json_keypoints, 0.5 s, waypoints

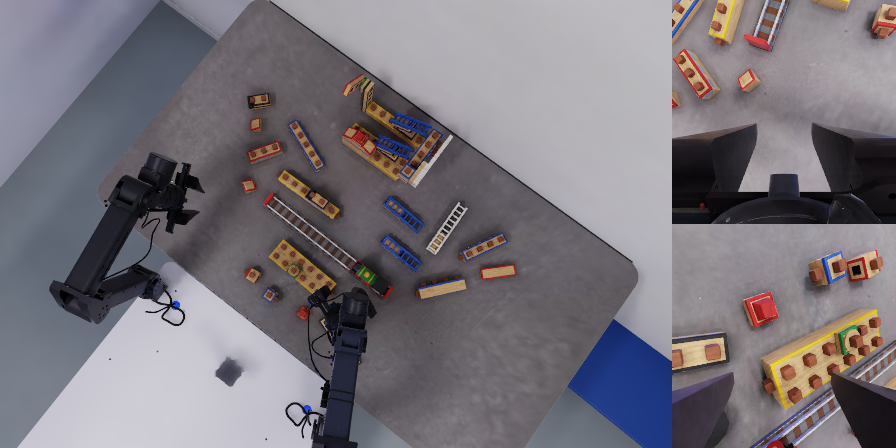R 245 -96 86, 2 50 -86, 30 82 48, 81. L 266 309 184, 27 -26 -93, -92 -35 -18, 45. Camera 296 -116 1526, 10 9 -99, 61 -79 -1
{"right": {"points": [243.0, -156.8, 189.4, 229.8, -137.8, 61.4, 260.0, -55.1, 110.0]}, "left": {"points": [232.8, 340.0, 295.1, 236.0, 297.6, 178.4, 295.5, 320.0, 189.7]}}

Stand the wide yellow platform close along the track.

{"right": {"points": [263.9, -116.2, 191.0, 224.8, -93.0, 69.1, 304.5, -38.1, 95.3]}, "left": {"points": [232.9, 340.0, 295.0, 235.9, 297.6, 178.3, 295.6, 320.1, 189.6]}}
